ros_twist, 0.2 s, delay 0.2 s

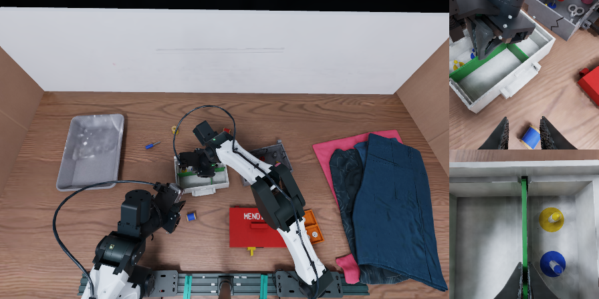R 368 119 36, -9 50 -86, 99 15 -1, 3. L 224 144 155, 59 -47 -66, -56 -82 8, 21. Camera 41 18 876, 45 -1 -89, 0 -100 1

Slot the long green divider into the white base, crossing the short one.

right_twist: {linear: {x: 0.002, y: 0.001, z: 0.006}, angular: {x: 0.03, y: 0.00, z: 0.01}}
right_gripper: {position: 0.021}
left_twist: {linear: {x: 0.000, y: 0.000, z: 0.000}, angular: {x: 0.00, y: 0.00, z: 0.00}}
left_gripper: {position: 0.021}
